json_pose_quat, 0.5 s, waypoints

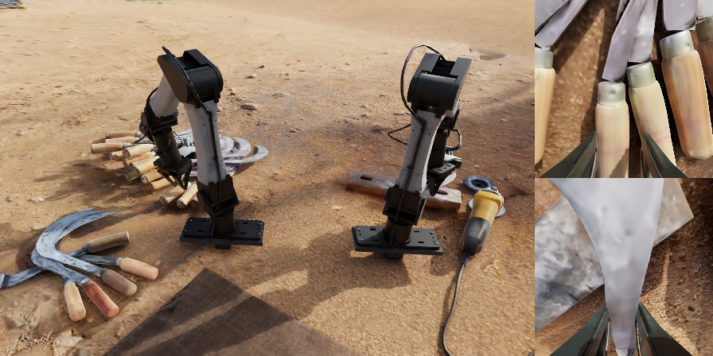R 210 -359 72, -6 -12 -99, -79 -60 12, 24. L 210 392 56, 12 -11 -99, -49 -87 4, 37. Camera -742 54 701, 84 6 -54, 7 -100 0
{"right": {"position": [0.210, -0.359, 0.072], "rotation": [0.065, 0.894, -0.444, -0.001], "gripper": 0.024}, "left": {"position": [0.210, 0.392, 0.056], "rotation": [0.038, 0.964, -0.251, 0.074], "gripper": 0.037}}

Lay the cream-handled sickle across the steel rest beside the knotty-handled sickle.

{"right": {"position": [0.196, -0.354, 0.053], "rotation": [0.067, 0.887, -0.455, -0.025], "gripper": 0.000}, "left": {"position": [0.217, 0.397, 0.027], "rotation": [0.023, 0.966, -0.247, 0.073], "gripper": 0.036}}
